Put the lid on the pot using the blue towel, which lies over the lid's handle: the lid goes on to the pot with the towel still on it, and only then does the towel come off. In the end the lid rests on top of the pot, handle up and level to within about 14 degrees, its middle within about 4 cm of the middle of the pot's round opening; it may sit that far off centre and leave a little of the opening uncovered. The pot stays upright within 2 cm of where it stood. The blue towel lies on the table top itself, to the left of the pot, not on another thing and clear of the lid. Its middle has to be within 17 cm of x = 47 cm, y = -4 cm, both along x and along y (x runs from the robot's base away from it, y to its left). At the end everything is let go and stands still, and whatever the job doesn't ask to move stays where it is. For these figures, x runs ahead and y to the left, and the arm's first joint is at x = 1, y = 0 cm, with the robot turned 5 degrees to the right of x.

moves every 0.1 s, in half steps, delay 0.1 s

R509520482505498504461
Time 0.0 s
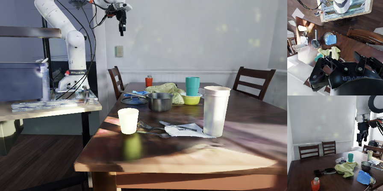C513 R462460577511596474468528590088e354398529

R518538464511494506461
R532568437517490511464
R541590417525488513474
R544606403529486515484
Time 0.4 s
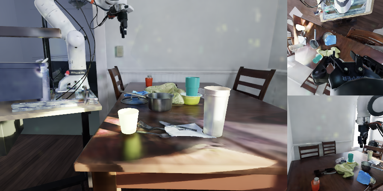C513 R465465572508597478465524591060e355398528

R545610401531484514493
R545612401531484514500
R545610406531484514500
R549610407531484515500
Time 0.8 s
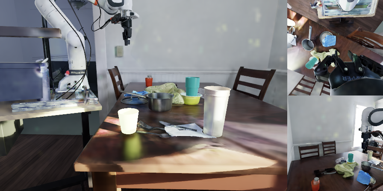C513 R471481556501600492457508590048e358397525

R551610408531484515500
R555612407530484517500
R559612404530486517500
R562612401528486517500
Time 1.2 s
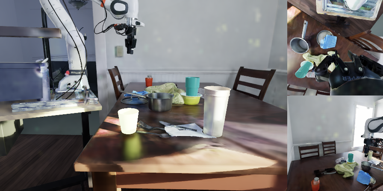C513 R477497541493599507450490586048e369394524

R567608399528486517500
R572608396526484516500
R575610393524484515500
R573622401524482517500
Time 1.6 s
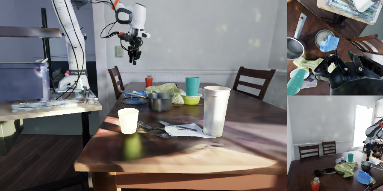C513 R482513527484596523446472579048e390392527

R566632407525480520500
R546644432517482517500
R530652453510486512500
R513632481505492508500
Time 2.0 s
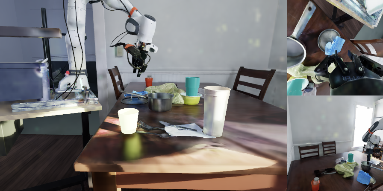C513 R489534515474591533443458571048e420399535

R506606502502494505500
R509562505
R515528501
R520504497502500494500
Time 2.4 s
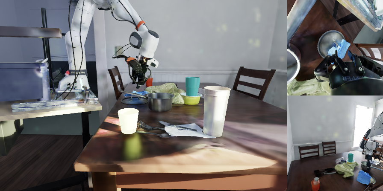C513 R487548516469589533443455569048e433405539

R521494495503502492500
R518494496503502492500
R514496497502502494500
R511496498
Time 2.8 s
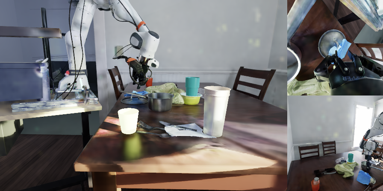C513 R488548516470590533443456569048e434406539

R508498501
R504498501
hold
hold
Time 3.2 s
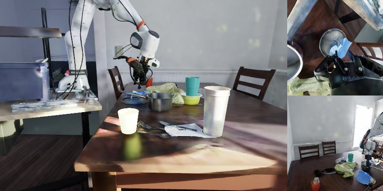C513 R489548515471590533443456569048e434406538

hold
R491526507
R487552512
R480570514
R478564507
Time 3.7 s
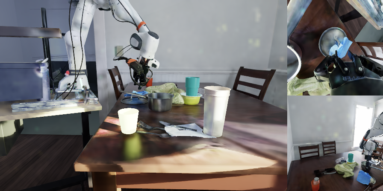C513 R490550517473590534442456569048e435407538

R476560506
R479552505
R483548506
R483542506
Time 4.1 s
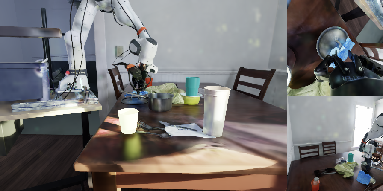C513 R487558519472590534442456569048e438409539

R483538505
R484534503
R485532501
R485530501
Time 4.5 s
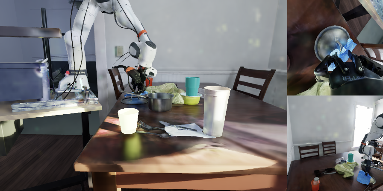C513 R486562520472590534442456569048e440411540

R485530501
R485526501
R487522500
R488518498
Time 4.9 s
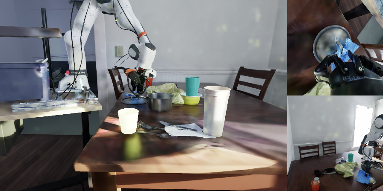C513 R485564521472590534442456569048e441412540

R491514497
R491514495
R491512495
R491512495
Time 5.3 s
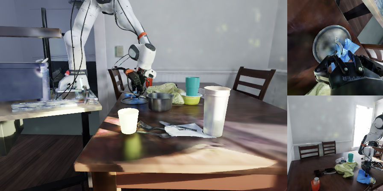C513 R485565521472590534442456569048e442412540

R492508497
R496504499
hold
hold
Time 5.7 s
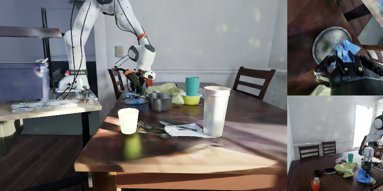C513 R484566521471590533443456569048e442413540

hold
hold
R502498501501498498460
R502498501501498498460
R502498501500500500460
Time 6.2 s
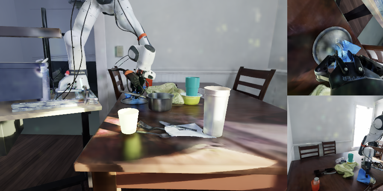C513 R484566521471590533442456569040e442413540

R500498500500500500466
R500498500500500500476
R500498500500500500479
R500500500500500500480
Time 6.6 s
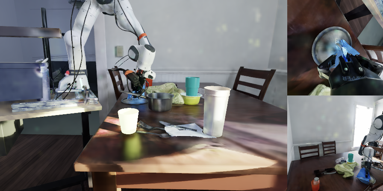C513 R484566521472590533442456569021e442413540

R500500500500500500480
hold
hold
hold
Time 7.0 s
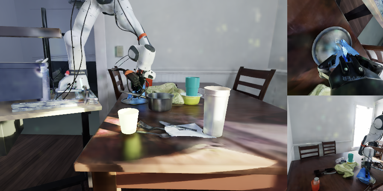C513 R484566521472590533442456569020e442413540

hold
R500486500
R500472500
R498444499
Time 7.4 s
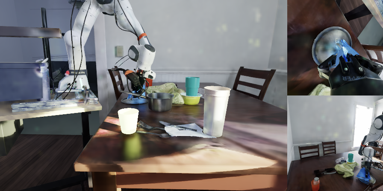C513 R484566521472590534442456569019e442412540

R498418499
R494422500
R490434505
R485454507
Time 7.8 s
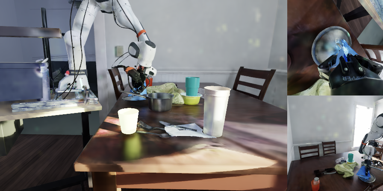C513 R486560520473591533441458568018e439410539

R482470508
R483478506500500506490
R488482504
R495486502
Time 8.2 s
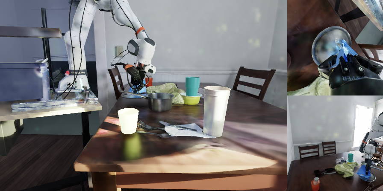C513 R484557521472590533442456568018e436407539

R500490500
R501494498
hold
hold
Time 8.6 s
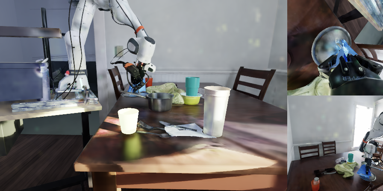C513 R484555521471590533442456569018e435407539

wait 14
R510464491504500501490
R520424482506500502490
R537390463508502501490
R553366447511504500490
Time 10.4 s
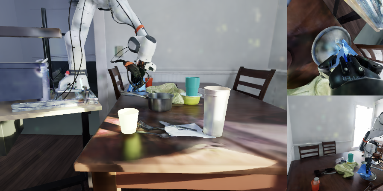C513 R485552519469589534442455567018e434406538

R565390434509504499490
R567424427507504498490
R568460425
R549488448
